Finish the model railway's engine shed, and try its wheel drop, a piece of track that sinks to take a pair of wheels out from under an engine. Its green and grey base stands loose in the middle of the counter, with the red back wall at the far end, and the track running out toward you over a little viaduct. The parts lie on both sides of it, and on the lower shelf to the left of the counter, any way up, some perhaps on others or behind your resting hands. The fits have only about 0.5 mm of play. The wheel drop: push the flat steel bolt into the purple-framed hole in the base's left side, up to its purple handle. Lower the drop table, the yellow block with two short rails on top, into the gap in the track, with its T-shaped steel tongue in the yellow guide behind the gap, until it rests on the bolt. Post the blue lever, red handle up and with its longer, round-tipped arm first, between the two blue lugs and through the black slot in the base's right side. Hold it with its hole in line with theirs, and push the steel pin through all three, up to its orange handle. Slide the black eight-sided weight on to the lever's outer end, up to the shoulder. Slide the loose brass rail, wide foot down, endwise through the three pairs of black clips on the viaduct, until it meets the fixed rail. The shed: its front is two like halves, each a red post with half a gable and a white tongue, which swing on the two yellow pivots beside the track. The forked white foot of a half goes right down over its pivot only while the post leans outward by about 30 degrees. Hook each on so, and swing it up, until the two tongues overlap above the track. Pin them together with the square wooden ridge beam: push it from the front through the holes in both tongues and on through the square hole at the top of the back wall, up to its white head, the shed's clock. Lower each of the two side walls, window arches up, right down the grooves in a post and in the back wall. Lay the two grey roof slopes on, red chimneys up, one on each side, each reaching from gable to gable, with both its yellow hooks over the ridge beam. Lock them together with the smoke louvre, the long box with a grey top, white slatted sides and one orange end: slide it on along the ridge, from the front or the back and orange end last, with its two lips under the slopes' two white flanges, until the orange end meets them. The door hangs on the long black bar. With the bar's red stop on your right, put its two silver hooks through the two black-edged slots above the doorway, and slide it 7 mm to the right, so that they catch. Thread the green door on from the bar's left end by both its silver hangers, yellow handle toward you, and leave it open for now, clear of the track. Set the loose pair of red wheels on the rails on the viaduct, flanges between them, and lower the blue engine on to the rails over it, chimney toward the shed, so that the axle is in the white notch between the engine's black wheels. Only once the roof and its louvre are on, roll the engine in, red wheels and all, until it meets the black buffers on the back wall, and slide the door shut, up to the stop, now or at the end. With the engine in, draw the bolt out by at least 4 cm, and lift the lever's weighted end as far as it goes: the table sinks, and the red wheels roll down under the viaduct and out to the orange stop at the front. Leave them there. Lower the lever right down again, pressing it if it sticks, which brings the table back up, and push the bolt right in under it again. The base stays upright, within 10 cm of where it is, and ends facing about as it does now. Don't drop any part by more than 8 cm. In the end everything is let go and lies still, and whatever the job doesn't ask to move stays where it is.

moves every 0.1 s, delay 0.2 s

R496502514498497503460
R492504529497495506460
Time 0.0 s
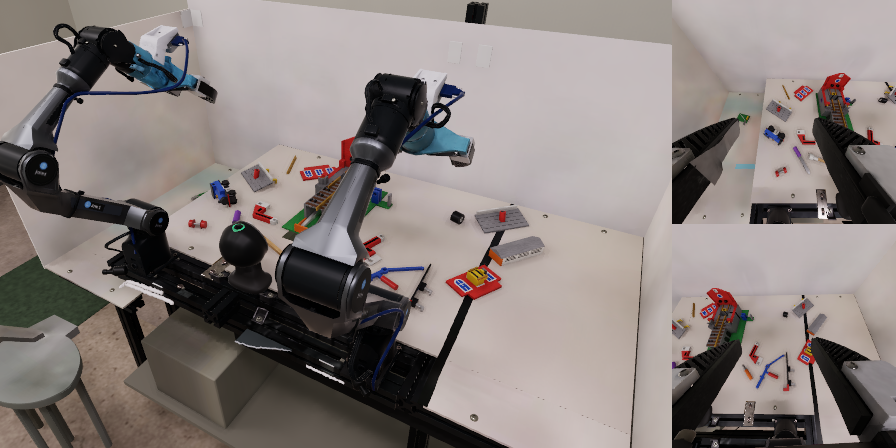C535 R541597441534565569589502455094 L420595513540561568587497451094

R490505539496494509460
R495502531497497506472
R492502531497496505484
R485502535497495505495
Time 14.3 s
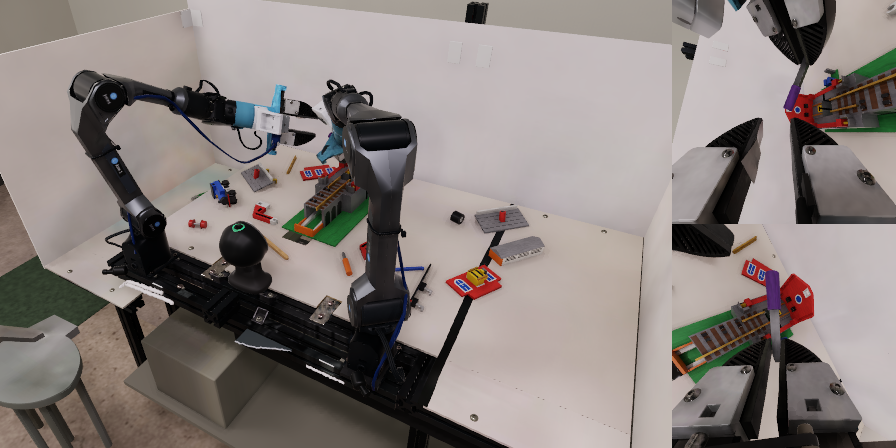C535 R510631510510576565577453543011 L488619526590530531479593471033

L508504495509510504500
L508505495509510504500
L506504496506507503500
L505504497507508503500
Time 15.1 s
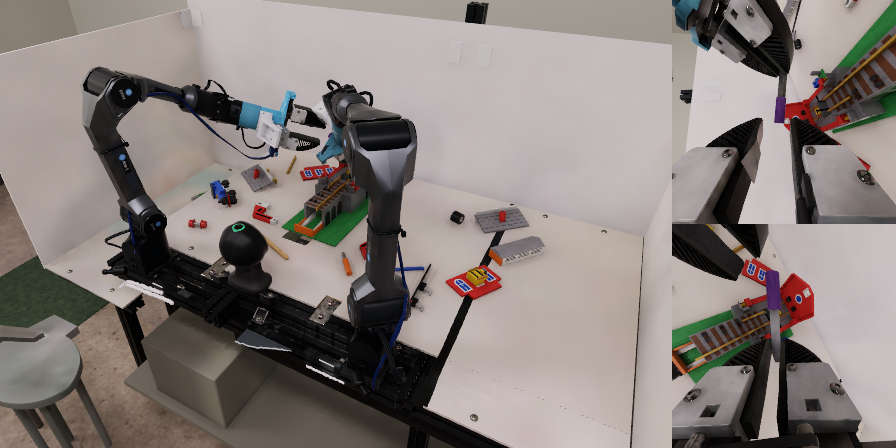C535 R510631510510576565577453543011 L491623523592534519466594495033

L503500499
L502499500
L502499501
L502499501
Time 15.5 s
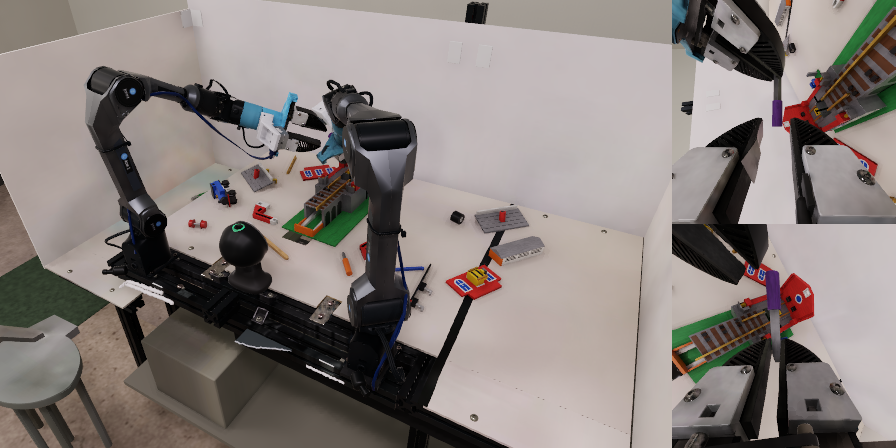C535 R510631510510576565577453543011 L492624522592536515463593503033

L502499500
L501498500
hold
hold
hold
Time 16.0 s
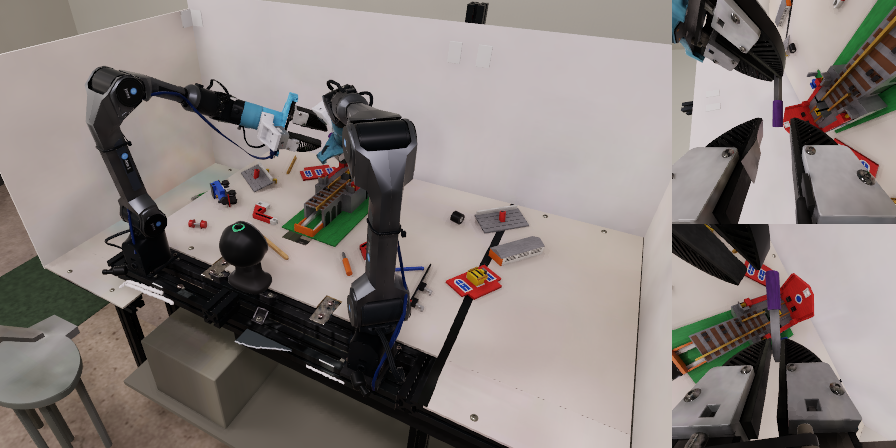C535 R510631510510576565577453543011 L492624522592536515463593503033

hold
hold
L508503501
L514505501500499501500
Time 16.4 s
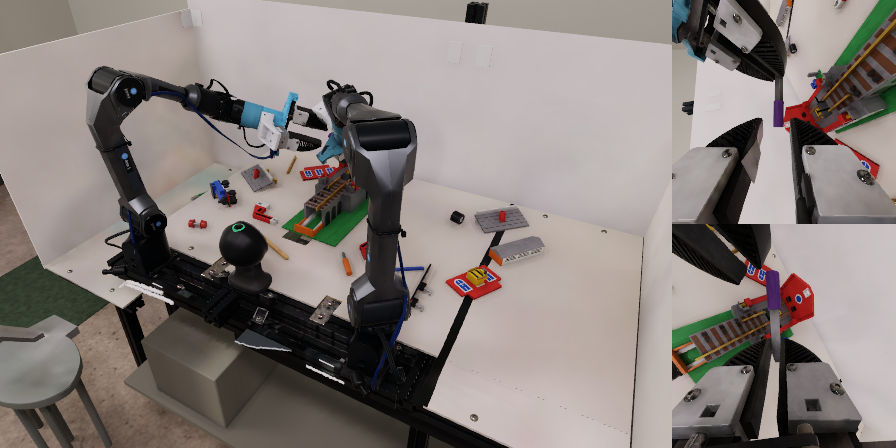C535 R510631510510576565577453543011 L492624522592536514464593502033

L516506502
L514506502502498502500
L511505503502497502500
L509504504502498502500
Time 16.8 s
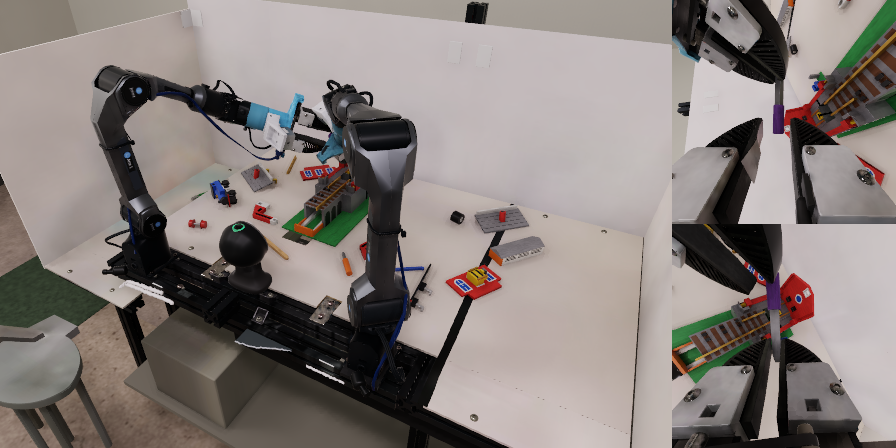C535 R510631510510576565577453543011 L496625522592536514464593501033

L508504504
L508504504
L508504503
L507504503
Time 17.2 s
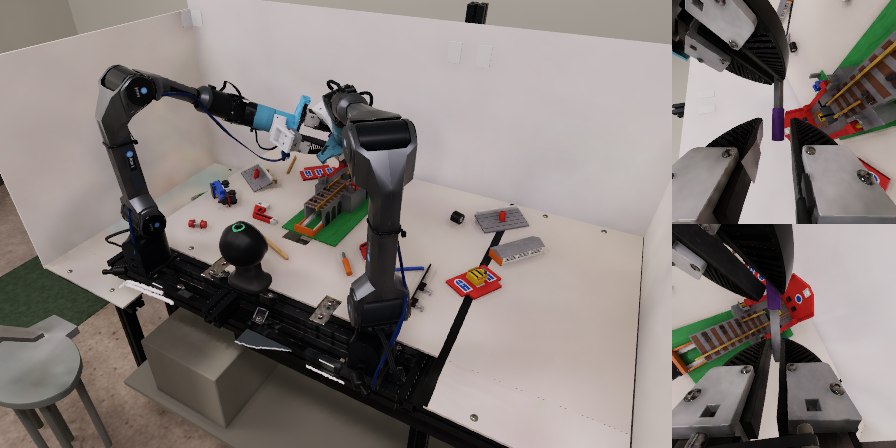C535 R510631510510576565577453543011 L499626523592537515463593501033

L504502502
L502501502
hold
hold
